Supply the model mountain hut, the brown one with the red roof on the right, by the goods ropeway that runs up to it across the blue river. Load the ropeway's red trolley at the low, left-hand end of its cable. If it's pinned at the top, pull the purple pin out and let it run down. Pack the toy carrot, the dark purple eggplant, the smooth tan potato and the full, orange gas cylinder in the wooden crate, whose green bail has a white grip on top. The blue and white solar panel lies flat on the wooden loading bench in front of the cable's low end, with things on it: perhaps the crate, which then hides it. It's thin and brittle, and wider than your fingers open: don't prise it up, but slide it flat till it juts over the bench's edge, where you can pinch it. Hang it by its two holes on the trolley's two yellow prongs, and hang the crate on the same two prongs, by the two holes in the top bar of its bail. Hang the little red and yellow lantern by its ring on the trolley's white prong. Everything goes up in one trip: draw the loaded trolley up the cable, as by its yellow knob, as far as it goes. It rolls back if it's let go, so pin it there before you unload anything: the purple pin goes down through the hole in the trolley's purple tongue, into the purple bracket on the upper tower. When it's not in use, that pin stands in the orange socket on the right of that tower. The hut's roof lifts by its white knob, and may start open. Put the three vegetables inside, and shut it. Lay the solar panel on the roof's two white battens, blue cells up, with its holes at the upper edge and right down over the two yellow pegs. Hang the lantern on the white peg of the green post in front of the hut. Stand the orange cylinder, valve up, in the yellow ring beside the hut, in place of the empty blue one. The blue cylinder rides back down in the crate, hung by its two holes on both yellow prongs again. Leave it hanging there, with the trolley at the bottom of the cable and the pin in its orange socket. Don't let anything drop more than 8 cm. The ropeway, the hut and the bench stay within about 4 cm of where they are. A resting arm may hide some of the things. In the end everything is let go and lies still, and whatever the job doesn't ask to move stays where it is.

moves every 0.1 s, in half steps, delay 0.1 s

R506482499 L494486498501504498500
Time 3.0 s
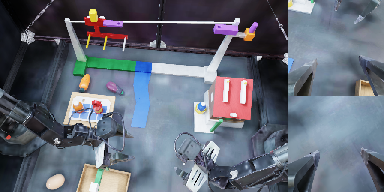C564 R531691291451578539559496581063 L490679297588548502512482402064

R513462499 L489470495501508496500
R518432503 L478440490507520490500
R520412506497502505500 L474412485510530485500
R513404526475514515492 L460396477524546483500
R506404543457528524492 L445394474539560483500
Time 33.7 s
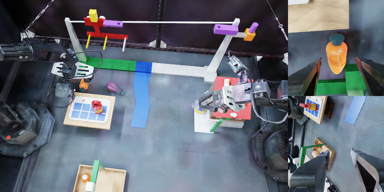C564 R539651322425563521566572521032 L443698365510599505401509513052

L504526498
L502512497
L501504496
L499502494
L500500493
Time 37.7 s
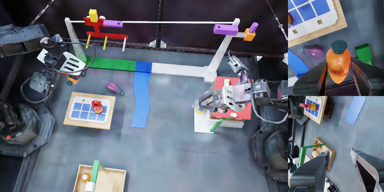C564 R539651322425563521566572521032 L445664350510599501409509541027

L592452398487474498490
L596472403479446505490
L590486416479426512490
L586492426483420515490
L577498431487416515490
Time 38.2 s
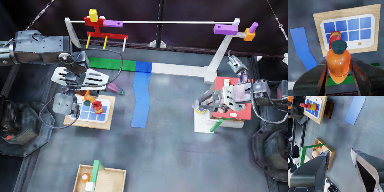C564 R539651322425563521566572521032 L464655327507600493401508512027

L571502432489412516490
L563506434492410519490
L560508434494410520490
L556514437498412520490
L553518437500412522490
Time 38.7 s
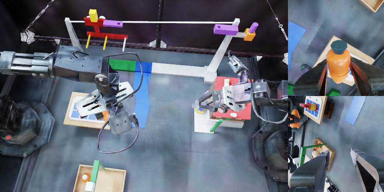C564 R539651322425563521566572521032 L476658314495599490419490442027

L550524435504412522490
L548528434507412525490
L547534428512414525490
L547538425515416525490
L543544413519416525490
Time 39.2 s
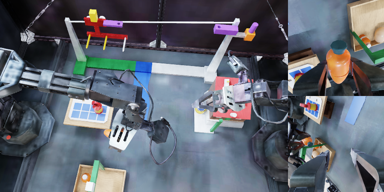C564 R539651322425563521566572521032 L484666301482598489474485405026

L543550403523418526490
L524552388520450516490
L507554378514480507490
L472542376506524499490
L448534379501554496490
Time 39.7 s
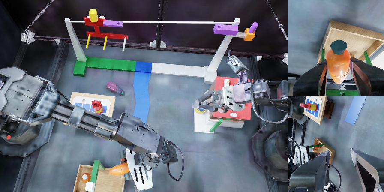C564 R539651322425563521566572521032 L487680277466594495523504403026

L443530402497558493490
L445534425498548496490
L465538459498526496490
L480544479499510497490
L492550494
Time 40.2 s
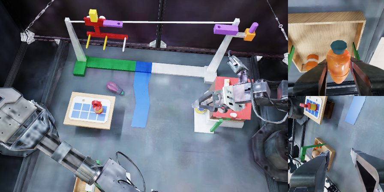C564 R539651322425563521566572521032 L475689258467594505491502400026

L496554499
L497548501
L497540501
L502522501
L504508501
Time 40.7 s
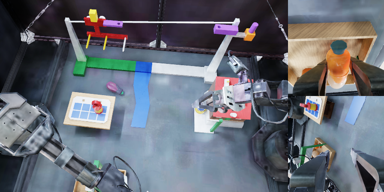C564 R539651322425563521566572521032 L473699258467594506492503400026

L507498500498502496522
L507496500499502497522
L508494498498502496515
L506494499
L508494498
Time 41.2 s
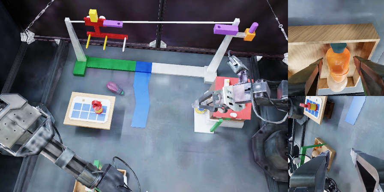C564 R539651322425563521566572521032 L472701258467594506492503400047

L507494500
L508492498
L508492498
L507492500
L508492498
L507494500
L507492500
L507492500
L508492498
L507492500
L508492498
L507492500
L507492500
L508492498
L508492498
L507492500
L507492500
L508492498
L507492500
L508492498
L507492500
L508492498
L508492498
L508492498
L507492500
L507492500
L508492498
L513474499
L518456498
L533426498
L544402496497502493500
L558408528496502492500
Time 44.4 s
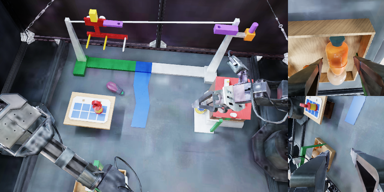C564 R539651322425563521566572521032 L473696257465594507490504401047

L568420559496502492500
L578446605493504493505
L582466635493504493505
L573476651493506493505
L562478657495508494500
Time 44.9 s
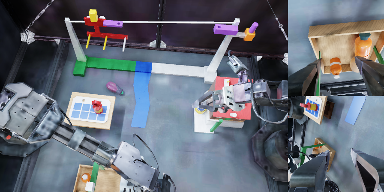C564 R539651322425563521566572521032 L485688274464593506486501401052

L546478658496512495500
L532478661496512495500
L523476664496514495500
L519474666496512495500
L516474667498512496500
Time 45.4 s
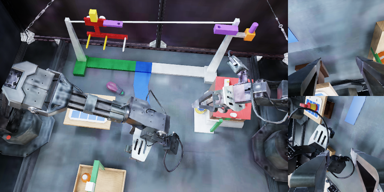C564 R539651322425563521566572521032 L492688307464593505475496403053

L514476666498512496500
L513476667498512496500
L515478668498512496500
L494480664499510497500
L476480658499510497500
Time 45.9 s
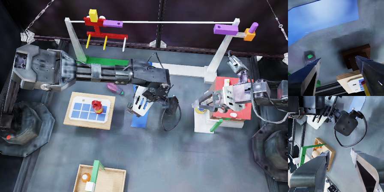C564 R539651322425563521566572521032 L493687337463593505466492406053

L452484618501506496500
L435488584502504494500
L449494545502504494500
L467502526503504492500
L487498515502502494500
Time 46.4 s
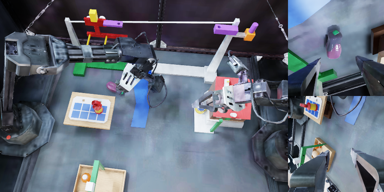C564 R539651322425563521566572521032 L482688359462592505462489408053

L496490512502500494500
L501482513502500494500
L503482514502500494500
L503480514502500494500
L503480514502500494500
L503482514502500494500
L504480512502500494500
L504482512502500494500
L503480514502500494500
L503480514502500494500
L503480514502500494500
L504480512502500494500
L504480512502500494500
L502484511502500494500
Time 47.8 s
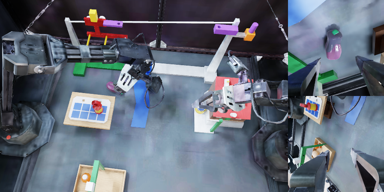C564 R539651322425563521566572521032 L480690360462592505462490408053

L504486508
L502488508
L502488508
L502488508
L502490508
L502490508
L502490508
L502490508
L502488508
L501490506
L502494504
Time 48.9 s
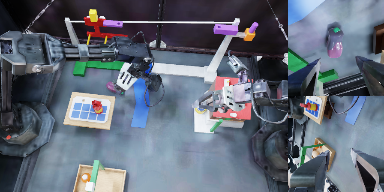C564 R539651322425563521566572521032 L480688360464593506462491408053

L502494504
L502496504
L495510507500500500500
L488524511497500501500
L478542514496500502500
L474552513495500504500
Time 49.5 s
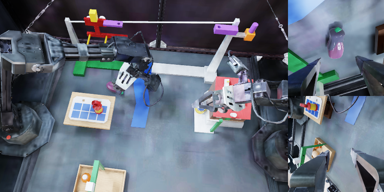C564 R539651322425563521566572521032 L479690361464593505461490408053

L473558508495500507500
L475560505495500507500
L479554502495500507500
L480548501497500505500
L486534500
